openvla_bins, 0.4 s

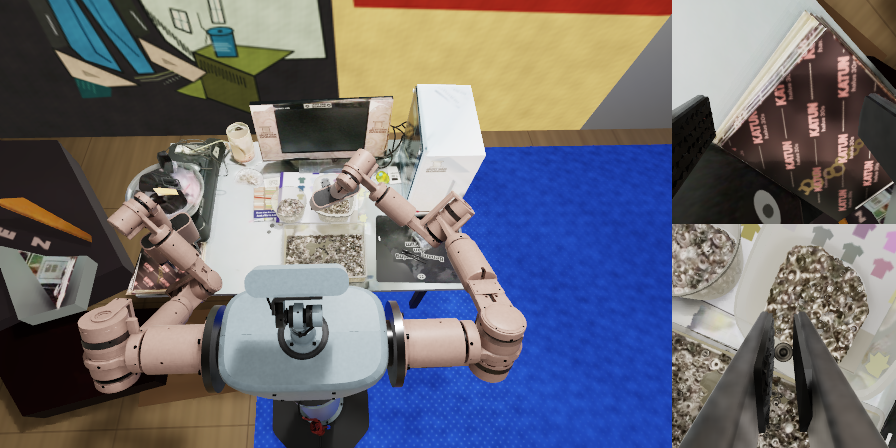R -31 -75 1329, -18 10 98, 91 -37 21, 9. L -486 113 1259, -1 52 85, -73 58 -36, 82. Camera 1278, 1 -49 -87

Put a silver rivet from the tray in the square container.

130 116 162 128 127 128 0 128 128 128 128 128 128 254
